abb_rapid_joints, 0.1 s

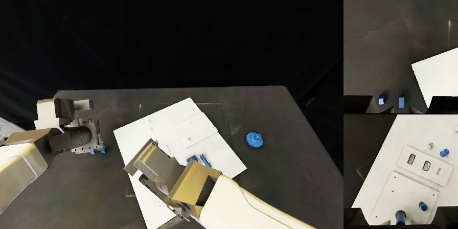R joints 50 101 72 -36 0 0, 243 40 61, 28 32 -90, 76 -64 0, 34. L joints 4 97 68 -29 0 0, 387 278 72, 53 4 -84, 8 -100 0, 26. Camera 173 26 553, 56 -3 -83, -7 -100 -1
T_ROB_R: MoveAbsJ [50.3,100.7,72.2,-36.1,0.2,0.2], vmax, fine, tool0;
T_ROB_R: g_MoveTo 33.8;
T_ROB_L: MoveAbsJ [4.3,96.8,67.7,-28.6,0.1,-0.2], vmax, fine, tool0;
T_ROB_L: g_MoveTo 25.5;

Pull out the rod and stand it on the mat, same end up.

T_ROB_R: MoveAbsJ [50.4,101.6,70.0,-32.8,0.3,0.2], vmax, fine, tool0;
T_ROB_R: g_MoveTo 33.5;
T_ROB_L: g_MoveTo 26.5;
